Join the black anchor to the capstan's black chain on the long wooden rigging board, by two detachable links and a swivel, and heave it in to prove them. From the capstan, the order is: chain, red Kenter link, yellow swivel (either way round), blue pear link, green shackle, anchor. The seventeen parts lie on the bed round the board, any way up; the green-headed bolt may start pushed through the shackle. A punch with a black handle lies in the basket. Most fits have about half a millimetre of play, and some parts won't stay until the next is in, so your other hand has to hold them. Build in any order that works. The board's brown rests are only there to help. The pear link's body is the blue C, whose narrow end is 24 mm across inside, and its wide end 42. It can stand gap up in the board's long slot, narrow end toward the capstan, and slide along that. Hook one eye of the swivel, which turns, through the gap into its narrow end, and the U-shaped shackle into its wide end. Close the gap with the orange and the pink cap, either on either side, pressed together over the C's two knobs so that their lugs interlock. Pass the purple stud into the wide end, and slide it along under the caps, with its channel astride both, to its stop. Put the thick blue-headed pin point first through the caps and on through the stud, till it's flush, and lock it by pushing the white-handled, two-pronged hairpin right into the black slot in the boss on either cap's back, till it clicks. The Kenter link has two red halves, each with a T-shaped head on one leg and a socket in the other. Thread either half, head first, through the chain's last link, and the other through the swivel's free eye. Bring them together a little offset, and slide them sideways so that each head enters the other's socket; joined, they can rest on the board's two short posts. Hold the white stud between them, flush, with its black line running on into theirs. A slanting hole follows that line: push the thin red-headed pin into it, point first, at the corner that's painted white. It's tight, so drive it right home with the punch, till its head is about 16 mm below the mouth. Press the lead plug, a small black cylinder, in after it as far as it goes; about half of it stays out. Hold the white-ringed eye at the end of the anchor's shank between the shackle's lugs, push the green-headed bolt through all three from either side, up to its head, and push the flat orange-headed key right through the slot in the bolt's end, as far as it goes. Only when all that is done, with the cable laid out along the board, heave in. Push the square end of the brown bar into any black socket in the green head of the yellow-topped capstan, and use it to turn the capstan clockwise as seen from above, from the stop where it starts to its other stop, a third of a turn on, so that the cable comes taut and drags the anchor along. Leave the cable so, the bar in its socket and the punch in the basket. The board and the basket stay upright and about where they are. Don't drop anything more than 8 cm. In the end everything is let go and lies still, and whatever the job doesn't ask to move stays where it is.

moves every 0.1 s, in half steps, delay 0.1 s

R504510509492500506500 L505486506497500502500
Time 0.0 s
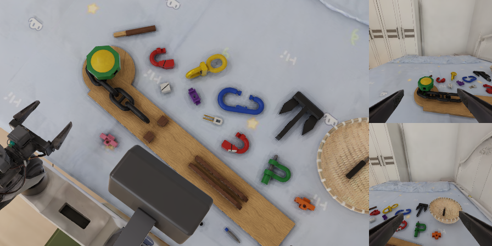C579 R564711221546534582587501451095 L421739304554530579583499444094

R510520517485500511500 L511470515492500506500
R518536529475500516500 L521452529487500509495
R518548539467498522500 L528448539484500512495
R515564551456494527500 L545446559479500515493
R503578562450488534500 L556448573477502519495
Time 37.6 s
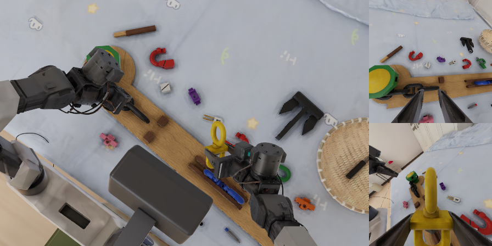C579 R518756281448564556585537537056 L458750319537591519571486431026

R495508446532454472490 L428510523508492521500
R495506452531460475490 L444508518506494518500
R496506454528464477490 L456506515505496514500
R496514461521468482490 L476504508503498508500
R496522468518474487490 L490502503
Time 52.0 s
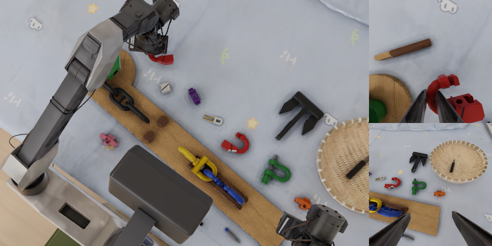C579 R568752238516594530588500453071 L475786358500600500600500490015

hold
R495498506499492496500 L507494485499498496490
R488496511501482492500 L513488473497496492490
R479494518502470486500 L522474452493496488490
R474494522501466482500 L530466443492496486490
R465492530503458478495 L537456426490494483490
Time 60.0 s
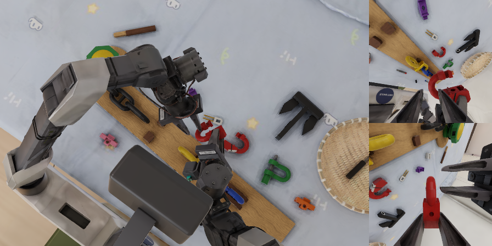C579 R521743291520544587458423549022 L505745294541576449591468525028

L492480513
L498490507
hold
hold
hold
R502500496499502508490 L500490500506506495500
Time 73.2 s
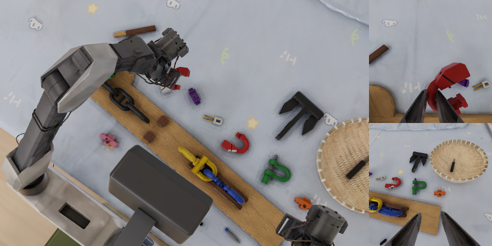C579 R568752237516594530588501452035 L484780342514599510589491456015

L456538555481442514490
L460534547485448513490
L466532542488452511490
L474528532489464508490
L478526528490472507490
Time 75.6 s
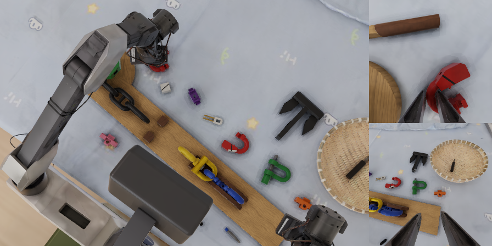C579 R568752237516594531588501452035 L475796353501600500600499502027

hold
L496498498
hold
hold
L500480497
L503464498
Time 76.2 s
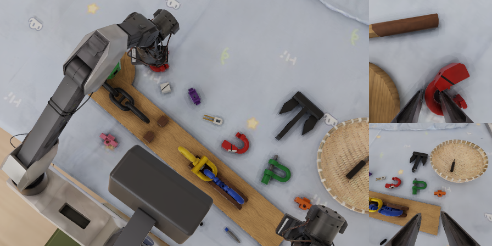C579 R568752237516594531588501452035 L474796352500600499600500502028

L506454505
L509448513504500495500
L508464511504500495500
L509482509504500495500
L506490505
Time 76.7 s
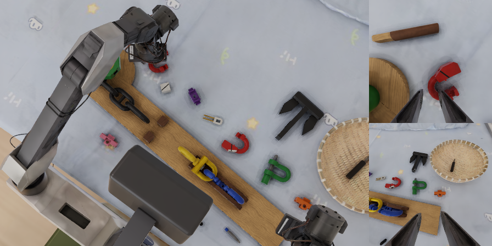C579 R568752237516594531588501452035 L474790352500600498600500502028

L506492505
L506492505
L506492505
L504492505
L502496503
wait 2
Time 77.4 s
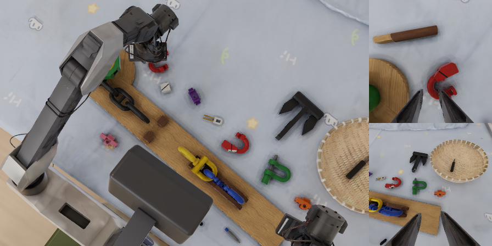C579 R568752237516594531588501452035 L474789353501600499600499502028

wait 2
L497494502499506496500
L494488505497512490500
L489478508495516484505
L487472512496518481505
L485468513497520480506
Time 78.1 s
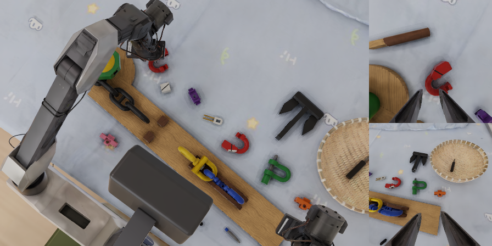C579 R568752237516594531588501452035 L474785354512599495599487489032

L487468512499522478500
L485474511501516482500
L487480509502512486500
L492490503501506494500
L496496501
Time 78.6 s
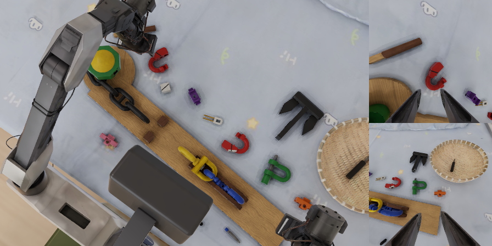C579 R568752237516594531588501452035 L472779356526596493593473475035

L497502500
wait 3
L502516496
L502532493
L501542492
L501548492
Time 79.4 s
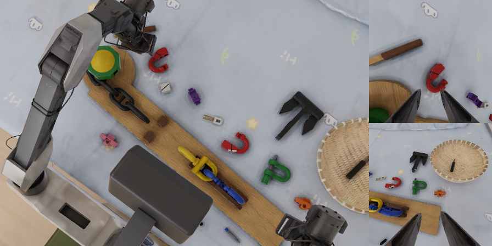C579 R568752237516594531588501452035 L473784356527596494593473475035

L502534493
L502530493
L502528496
L501530494
L500524493
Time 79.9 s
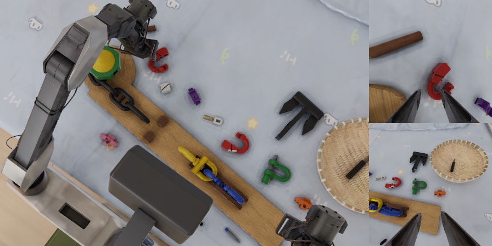C579 R568752237516594531588501452035 L473790355526596493593473475035

L501520494
L502518496
L502520496
L502522496
L502518496
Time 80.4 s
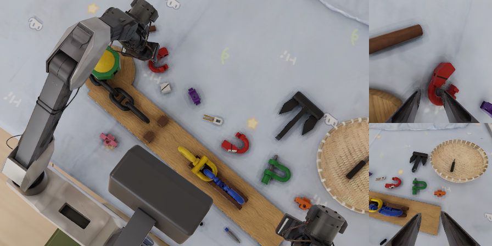C579 R568752237516594531588501452035 L474793355526596493593473475035

L502512496
L500506497
L499504498
L499504498
L499504498
hold
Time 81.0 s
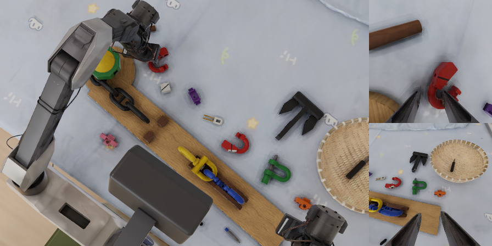C579 R568752237516594531588501452035 L474795355526596493593473475035

hold
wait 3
L500500500500500503465
L500500500500500503465
L503500500500500500480
L501500502500500500486
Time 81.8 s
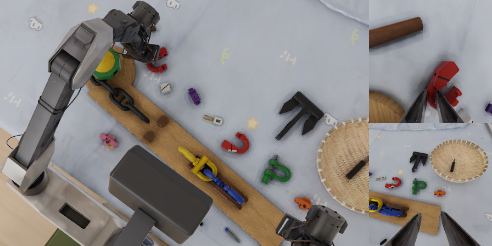C579 R568752237516594531588501452035 L474795354525597493593474475015

L500500500500500500486
L501500502500500500486
L501486502
L502472503
L504458502
L505450504
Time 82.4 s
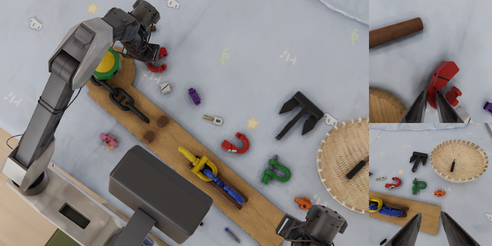C579 R568752237516594531588501452035 L474792354524597491594475476015

L505452504
L504456505504500495490
L502472503
L502484503
L501492502
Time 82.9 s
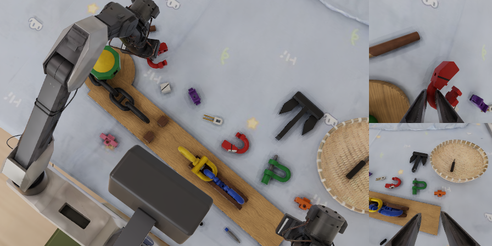C579 R568752237516594531588501452035 L474785354525596493593474475015

L498494501
L498494501
L501494502
L501496502
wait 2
R495504506497490500500
R489510515496480498500
R486516528496470495500
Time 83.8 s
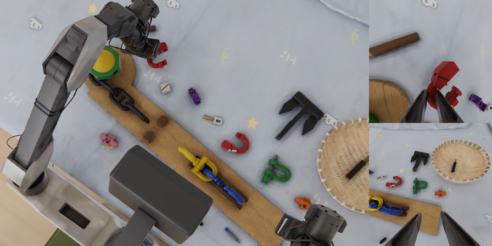C579 R566753238514594530591500458035 L475785354526596493593473475015

R483518537498464494500
R477526544496456495500
R474530549496448495500
R468536555495442494500
R465540560495438494500
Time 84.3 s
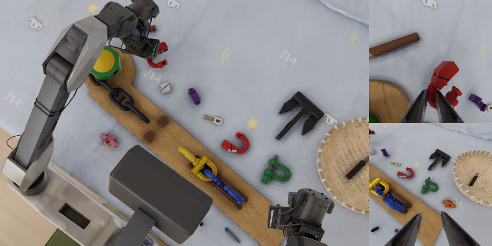C579 R561759249507594532600492501035 L475785354526596493593473475015

R463544564498436494500
R462544563498434494500
R462544560499434491500
R463544562501436492500
R463546562502436493500
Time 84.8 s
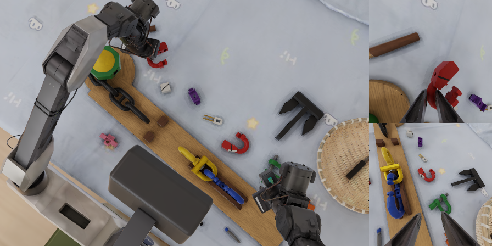C579 R552768263495594533580484558035 L475785354526596493593473475015

R463546562502436493500
R465542558502442493500
R466540552502446493500
R470536544504454495500
R476532538502460496500
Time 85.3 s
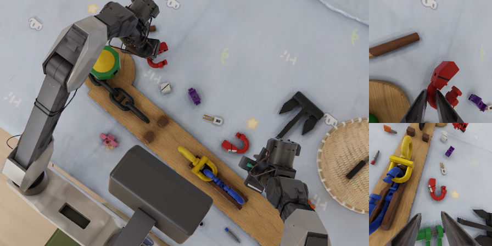C579 R544777277484594532536475590035 L475785354526596493593473475015

R482524530503470498500
R484518526503478498500
R492510513502488499500
R495504506
hold
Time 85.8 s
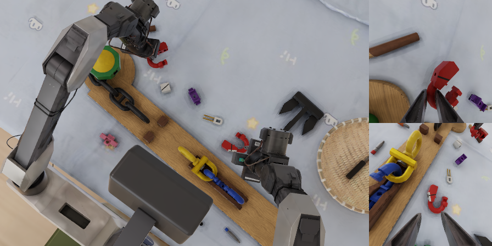C579 R541780281482593531523474594035 L475785354526596493593473475015

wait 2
R498514504
R495528506
R492540506498498501500
R491546501
R494534499
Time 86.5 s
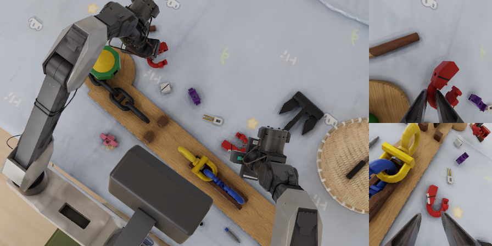C579 R540786283481593531523473594035 L475785354526596493593473475015

R494530499
R496526501
R496526501
R494522499
R496518501
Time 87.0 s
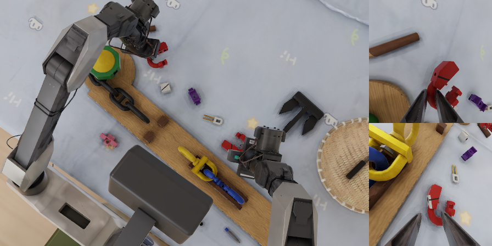C579 R539791284481593531523473594035 L475785354526596493593473475015

R497518502
R496518505
R496516505
R496510505
R498504504
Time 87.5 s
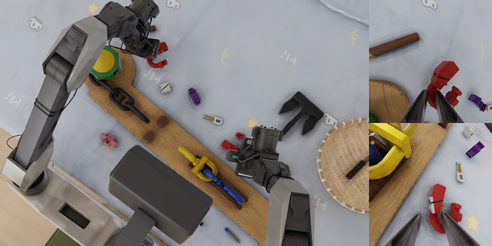C579 R539794284481593530523475594035 L475785354526596493593473475015

hold
hold
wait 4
R501500502500500500465
R500500500500500500465
R502500499500500500480
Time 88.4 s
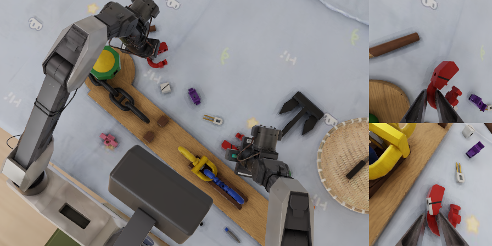C579 R539794285481593530522474594015 L475785354526596493593473475015

R500502497500500500486
R500500497500500500486
R502500499500500500486
R502488499
R502476499
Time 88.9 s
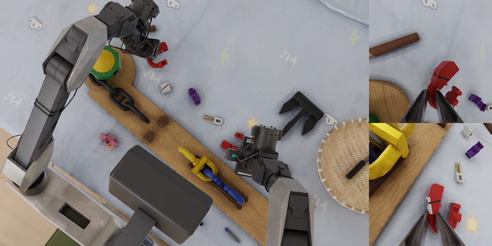C579 R538794285481593530522474594015 L475785354526596493593473475015

R503462500
R503450508
R501450509
R501456509
R500472507
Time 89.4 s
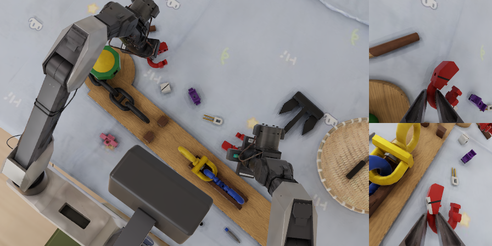C579 R538786284480593529522475594015 L475785354526596493593473475015

R500486507
R501494504
R501494504
R501494504
R501496504
R500496503
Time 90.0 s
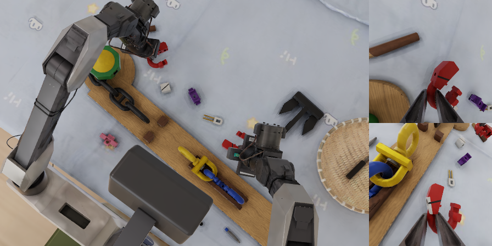C579 R538785285480593530522474594015 L475785354526596493593473475015

hold
hold
hold
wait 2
R492488496496508501490 L501494494501510502490
R484474492491516501490 L502488489502520503490
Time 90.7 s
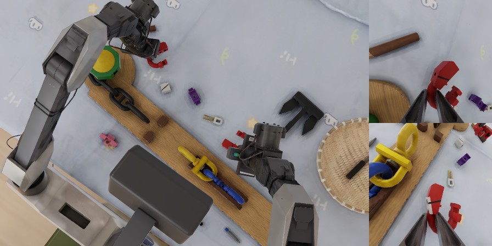C579 R538784284481594529526476594015 L474785354525596492593474473015

R467464492490524503490 L504484485505530504490
R460460492488534504490 L507484480507536502490
R446462490485542503490 L510482476507546502490
R440462489482550503490 L510480470507554502490
R427466489484556502490 L512480466507560502490
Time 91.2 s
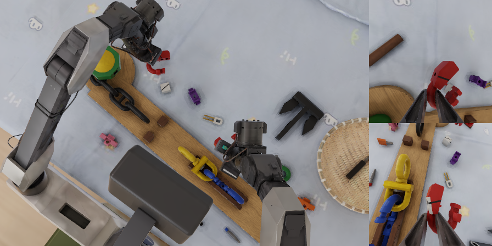C579 R527775281488597522560490580015 L475781349519598489576478439015

R421470491486560498490 L513480463507564502490
R415480488489560495490 L513482463506566501490
R414488491492562493490 L513484463506566501490
R412498492497562492490 L512488462504566502490
R412506495501562492490 L512490462502566503490
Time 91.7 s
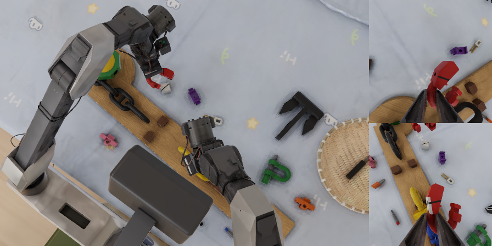C579 R508767279504598518596491528015 L478777339509598485526483405015

R411516493507558492490 L512492462501566502490
R412524495511556492490 L512494462501568502490
R422532495512550493490 L512498462500568503490
R428540500514542495490 L513498461498566501490
R452558498509528496490 L512500462498566501490
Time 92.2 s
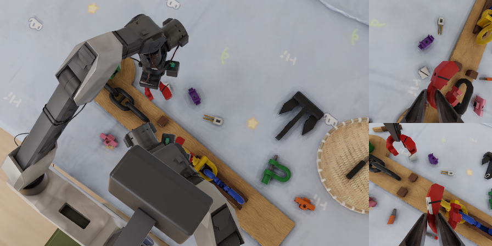C579 R489770280519595524595488472015 L480775331499599484465485407015

R466572498505514496490 L509500461498566501490
R489572495499506496490 L512502462497566502490
R501566494 L511504460497568502490
R508542494 L512508462497566502490
R509522496 L509506461495564504490
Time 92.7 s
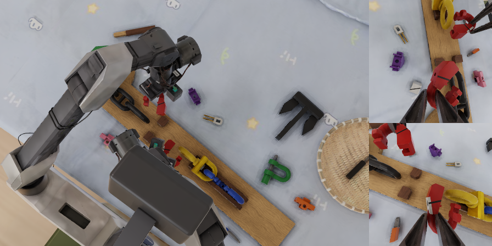C579 R484783280522594526593487466015 L482775322490599487418484445015

R505508496 L507510465492556503490
R503508498 L508512470494550502490
R503508498 L503530478497538502490
R503508498 L501546482497526502490
R504506499 L496556491498512504490
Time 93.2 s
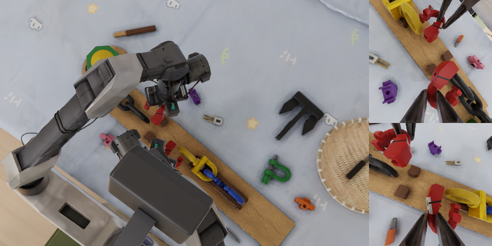C579 R484783280522594526593487466015 L485779316485598488403483483015

R503504498 L492554496
R502504499 L493534498
L493514498
L497506500
hold
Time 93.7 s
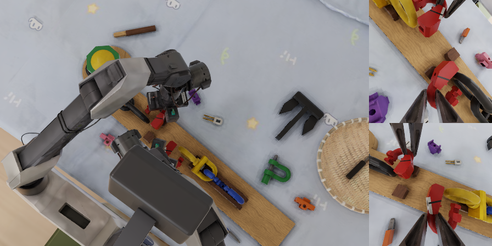C579 R485783279523594525593486466015 L484786315483598488403481484015

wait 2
R504498502
R505496504501500502490
R510496510
R516496515
R518494521
